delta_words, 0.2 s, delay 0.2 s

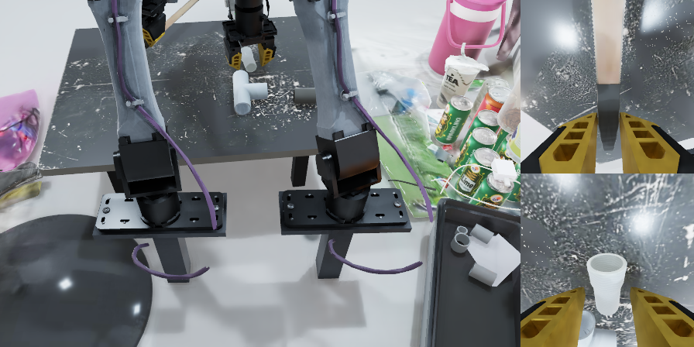R -18 568 793, 1 100 -1, 96 0 27, 46. L -229 501 776, 0 100 -1, 91 0 -41, 20. Camera 586, 1 77 64, 100 -1 0

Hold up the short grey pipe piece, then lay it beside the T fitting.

R right 1 up 31 near 1 tipaway 0 open 1 L right 5 near 2 tipaway 0 close 20
